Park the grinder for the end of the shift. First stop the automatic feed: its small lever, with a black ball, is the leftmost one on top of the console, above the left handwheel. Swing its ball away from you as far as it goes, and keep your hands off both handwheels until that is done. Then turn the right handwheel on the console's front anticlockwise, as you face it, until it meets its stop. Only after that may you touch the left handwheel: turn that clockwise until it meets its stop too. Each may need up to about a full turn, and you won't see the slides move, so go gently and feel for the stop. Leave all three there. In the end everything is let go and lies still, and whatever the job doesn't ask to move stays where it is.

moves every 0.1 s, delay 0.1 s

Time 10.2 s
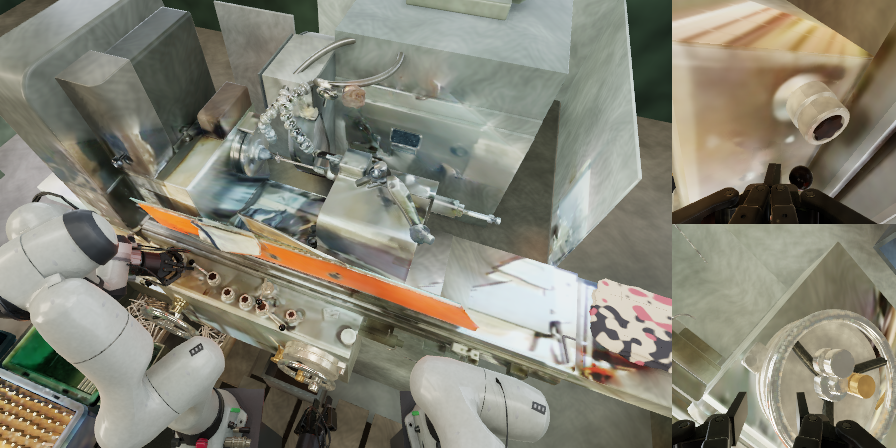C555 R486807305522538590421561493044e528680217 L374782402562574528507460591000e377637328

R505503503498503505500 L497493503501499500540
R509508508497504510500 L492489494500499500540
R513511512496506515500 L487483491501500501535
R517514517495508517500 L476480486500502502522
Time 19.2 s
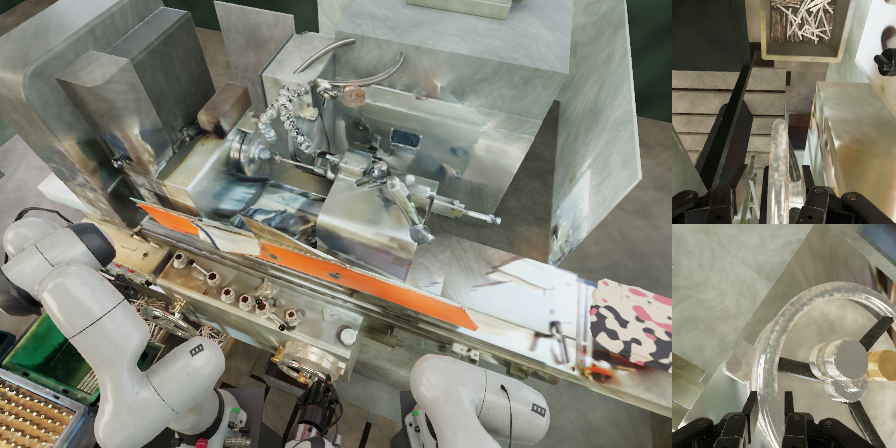C555 R486809321521545587412547496024e525683218 L320806378548586486531498595048e359664340

hold
R498497501502497493490
R496493502503495486490
R496494502503495487490
R496493502504495483490
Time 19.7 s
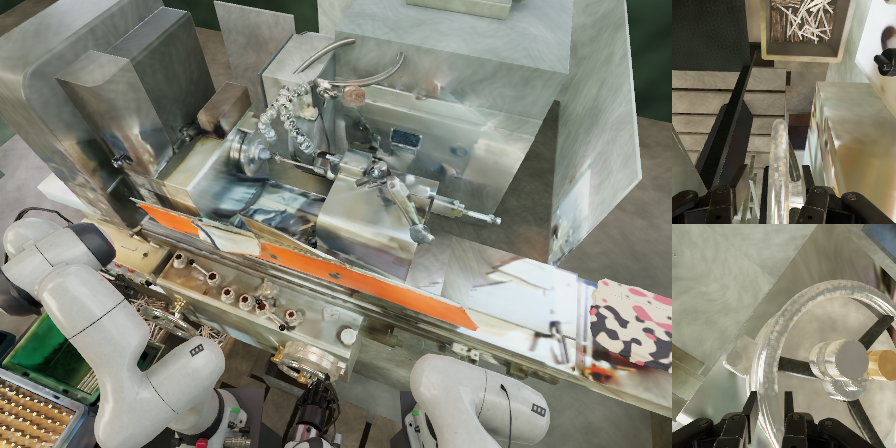C555 R486808322520543588415552494024e524683218 L320806378548586486531498595048e359664340

R496491503504493480490
R497493502504494483490
R497493503504494484490
R496493503504494484490
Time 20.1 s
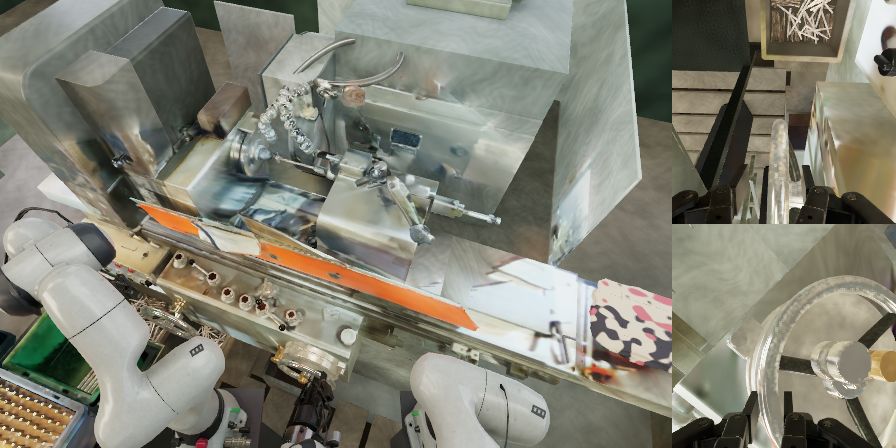C555 R483806323521539590424564490023e523683219 L320806378548586486531498595048e359664340

R495492503504494483490
R496493503504495486490
R500500500500500500490
R500500500500500500490
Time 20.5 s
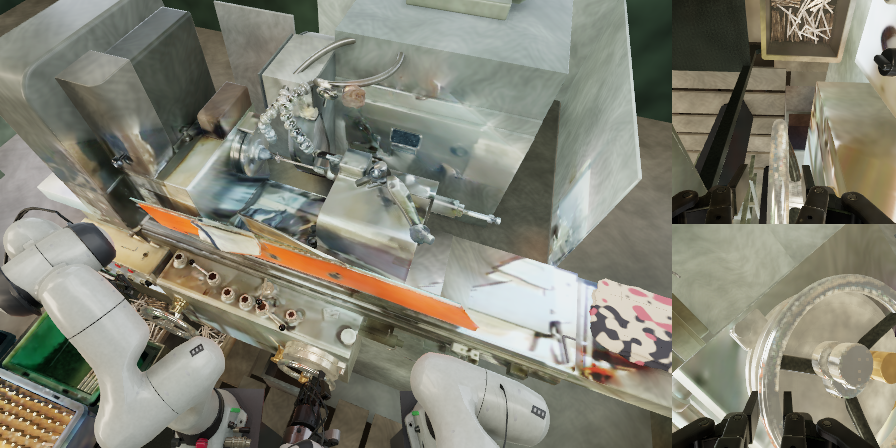C555 R482805323520537591429569487022e522683220 L320806378548586486531498595048e359664340

R505504498
R505504498
R502501499501499497490
R499499501502496491490
R498499501502496490490
R495497502503494486490
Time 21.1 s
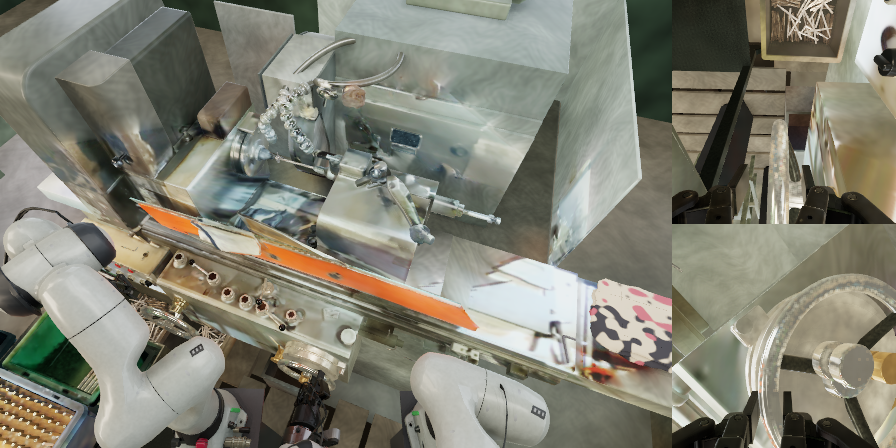C555 R482804323519537591431571486022e522683220 L320806378548586486531498595048e359664340

R493496503504493483490
R494497502504494485490
R494496503504496489490
R493496503504498492490
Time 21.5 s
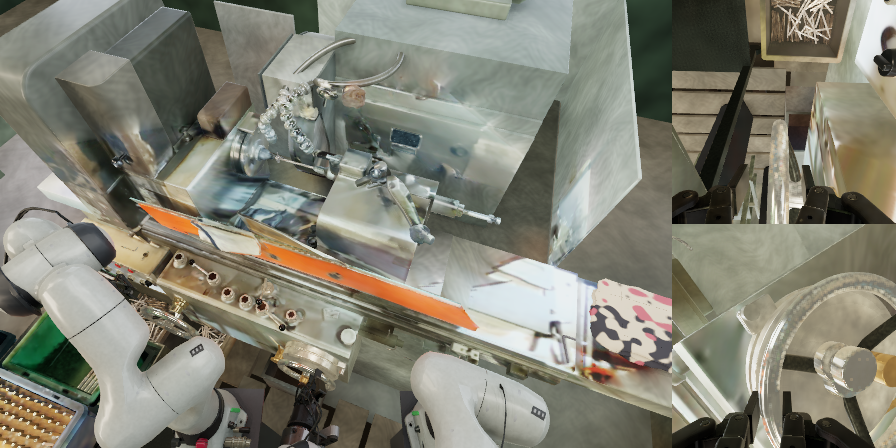C555 R480803324518534592440578483022e521683220 L320806378548586486531498595048e359664340

R493496503504499494490
R491495504504499495490
R489494504504499496490
R488493505504499497490
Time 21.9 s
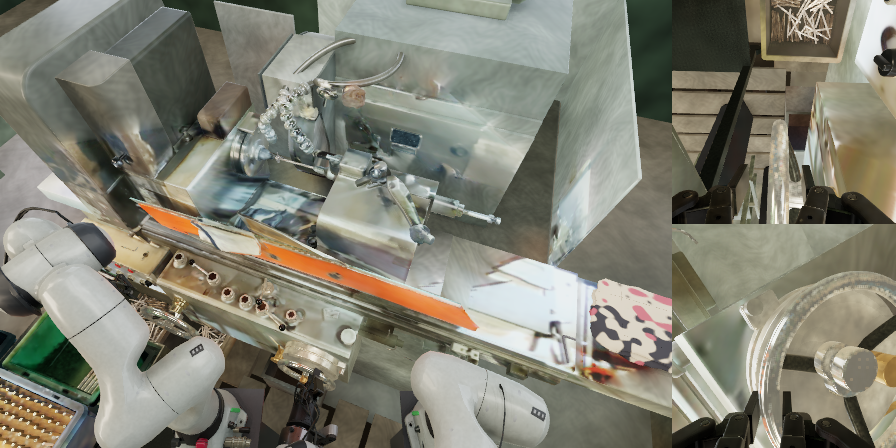C555 R479803324519534592444581482021e520683221 L320806378548586486531498595048e359664340

R488493505504499498490
R489493504504499498490
R489493504504499499490
R489493504504499499490
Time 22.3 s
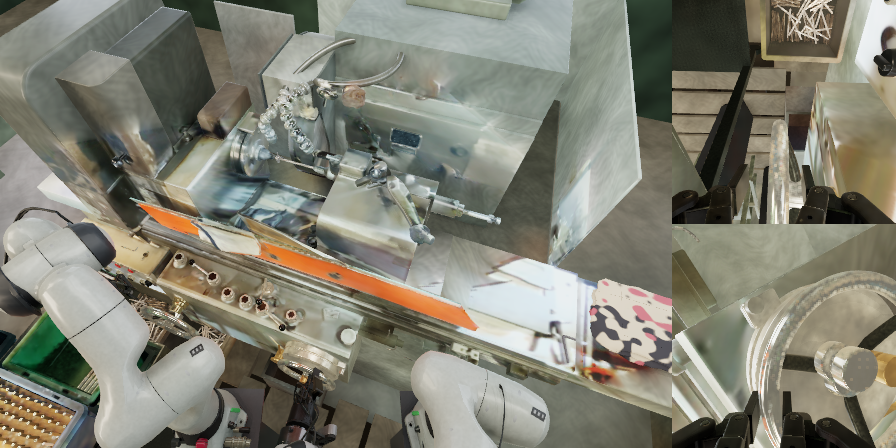C555 R479803324519533592444581482021e520683221 L320806378548586486531498595048e359664340

R489493504504499499490
R489493504504499499490
R489493504504499499490
R490494504504499500490
R490494504504499500490
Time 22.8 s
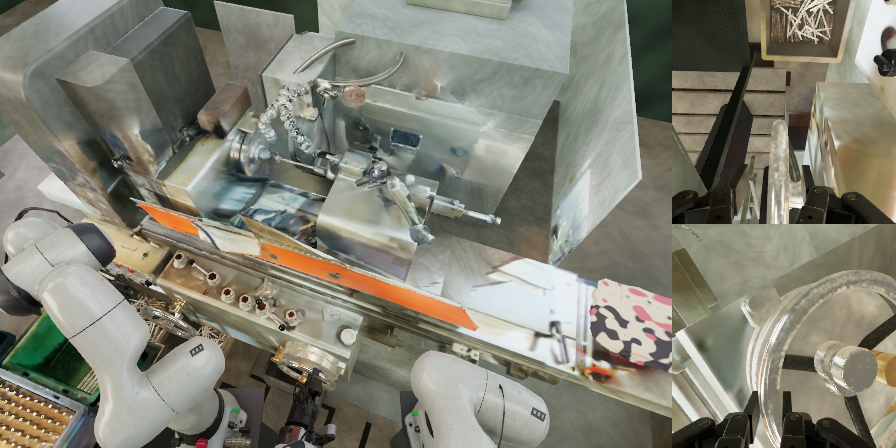C555 R479803324519533592445582482022e519683221 L320806378548586486531498595048e359664340

R490494504503495493490
R490495505503490486490
R487494506504488482490
R486495506504487480490
